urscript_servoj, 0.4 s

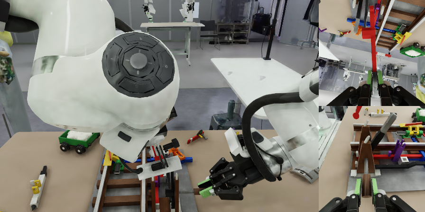R joints 27 -12 -16 -154 74 122 -135, 364 -146 85, -4 86 -50, 100 5 1, 17. L joints -54 -19 -7 -132 56 125 72, 377 4 273, 75 4 -66, -23 95 -21, 8. Camera -108 -34 557, 90 1 -43, 1 -100 -1
servoj([0.4734, -0.2141, -0.2775, -2.6939, 1.2943, 2.1378, -2.3624]) # right
rq_move(202) # right
servoj([-0.9501, -0.3283, -0.1268, -2.3078, 0.9759, 2.1891, 1.2557]) # left
rq_move(231) # left

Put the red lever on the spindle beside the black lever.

rq_move(254) # right
servoj([-0.9686, -0.2508, -0.1572, -2.2439, 1.0502, 2.1458, 1.4469]) # left
rq_move(255) # left
